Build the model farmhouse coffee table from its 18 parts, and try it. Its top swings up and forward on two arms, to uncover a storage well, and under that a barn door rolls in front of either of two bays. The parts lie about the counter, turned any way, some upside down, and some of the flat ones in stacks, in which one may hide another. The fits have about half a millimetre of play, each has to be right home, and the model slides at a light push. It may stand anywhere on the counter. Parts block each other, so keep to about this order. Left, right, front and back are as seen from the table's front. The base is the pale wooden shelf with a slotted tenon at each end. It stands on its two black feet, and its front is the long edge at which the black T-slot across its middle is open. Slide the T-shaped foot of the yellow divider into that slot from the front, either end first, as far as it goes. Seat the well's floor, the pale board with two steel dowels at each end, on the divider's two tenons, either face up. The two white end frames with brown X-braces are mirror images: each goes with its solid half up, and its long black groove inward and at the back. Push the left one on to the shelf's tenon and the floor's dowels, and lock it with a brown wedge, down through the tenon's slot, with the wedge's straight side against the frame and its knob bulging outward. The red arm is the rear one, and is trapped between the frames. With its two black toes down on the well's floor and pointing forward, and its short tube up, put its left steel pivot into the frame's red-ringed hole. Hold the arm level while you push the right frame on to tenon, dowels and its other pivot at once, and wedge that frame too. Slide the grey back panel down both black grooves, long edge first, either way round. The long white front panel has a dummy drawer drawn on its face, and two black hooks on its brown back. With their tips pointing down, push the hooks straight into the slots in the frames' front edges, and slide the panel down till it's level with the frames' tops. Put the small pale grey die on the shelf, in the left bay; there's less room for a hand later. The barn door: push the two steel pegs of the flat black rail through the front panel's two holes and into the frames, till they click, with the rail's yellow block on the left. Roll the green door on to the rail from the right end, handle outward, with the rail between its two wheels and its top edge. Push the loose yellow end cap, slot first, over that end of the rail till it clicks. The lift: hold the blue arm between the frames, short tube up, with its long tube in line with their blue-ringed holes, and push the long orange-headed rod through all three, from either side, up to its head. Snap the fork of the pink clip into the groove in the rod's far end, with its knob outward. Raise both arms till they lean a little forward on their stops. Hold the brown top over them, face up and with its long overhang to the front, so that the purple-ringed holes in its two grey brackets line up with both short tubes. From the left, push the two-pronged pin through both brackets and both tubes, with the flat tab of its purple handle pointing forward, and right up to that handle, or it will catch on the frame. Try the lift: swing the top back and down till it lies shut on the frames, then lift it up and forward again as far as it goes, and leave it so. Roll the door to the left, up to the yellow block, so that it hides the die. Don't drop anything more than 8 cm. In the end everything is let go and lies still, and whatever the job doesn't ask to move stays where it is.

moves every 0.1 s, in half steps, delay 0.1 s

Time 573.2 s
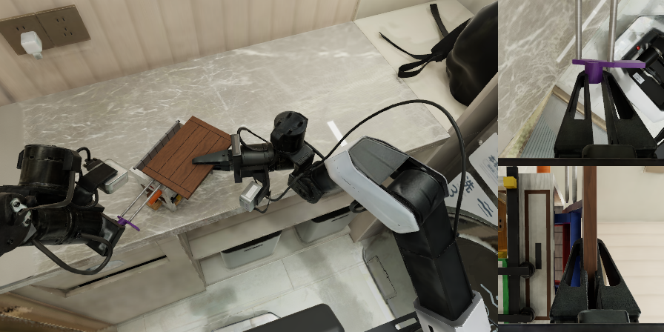C559 R470634330400500490500400500008 L439638300519593533585501448013

L506500506
L506500506
L505500504
hold
hold
